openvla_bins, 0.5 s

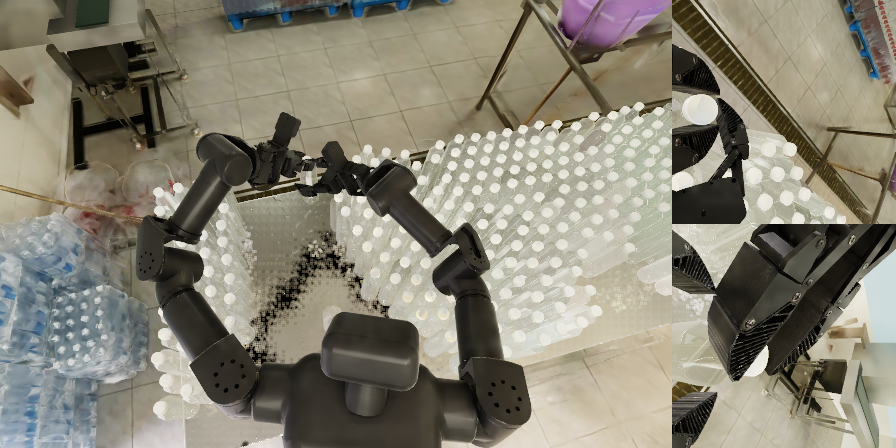R -102 -156 1131, -76 -16 63, 49 -77 40, 93. L -89 -192 1064, 38 -21 90, 84 48 -25, 28. Camera 1196, 1 -46 -89

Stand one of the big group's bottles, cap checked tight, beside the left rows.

169 146 115 129 127 128 254 80 131 147 127 124 119 33
